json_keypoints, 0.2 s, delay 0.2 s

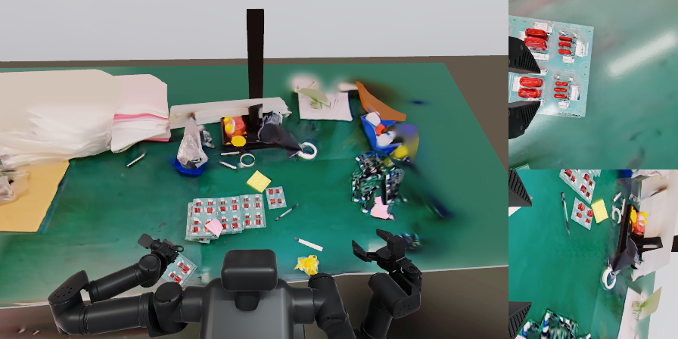R 269 -450 275, 76 31 -58, 38 -92 0, 108. L 248 374 44, 7 12 -99, 88 -47 0, 34. Camera -97 -28 1357, 53 1 -85, 0 -100 -1
{"right": {"points": [177.9, -487.4, 343.9, 244.1, -391.0, 274.7, 292.9, -509.1, 274.9]}, "left": {"points": [239.3, 359.5, 162.8, 271.5, 361.7, 44.1, 223.5, 387.1, 44.0]}}

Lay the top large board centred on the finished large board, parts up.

{"left": {"points": [238.2, 359.7, 229.7, 278.7, 357.0, 110.8, 212.5, 391.9, 111.0]}}
